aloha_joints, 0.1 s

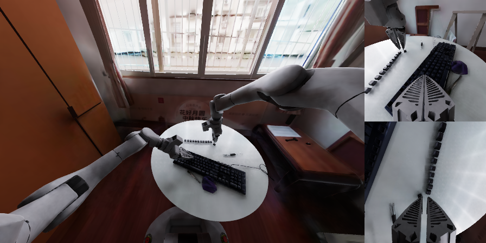R joints 53 -14 -146 -63 50 -25 48, 632 -239 38, 11 -16 -98, 99 8 10, 15. L joints 27 40 38 -100 -11 27 -59, 475 -38 45, 7 -77 -63, -100 -8 -1, 0. Base. Camera 51 26 633, 82 -1 -57, -1 -100 0
[0.474, 0.692, 0.666, -1.749, -0.200, 0.471, -1.029, 0.00, 0.917, -0.246, -2.554, -1.102, 0.866, -0.435, 0.833, 0.13, 0.000, 0.000, 0.000]

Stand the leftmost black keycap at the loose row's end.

[0.476, 0.694, 0.670, -1.748, -0.197, 0.481, -1.027, 0.00, 0.948, -0.150, -2.597, -1.194, 0.806, -0.507, 0.812, 0.19, 0.000, 0.000, 0.000]
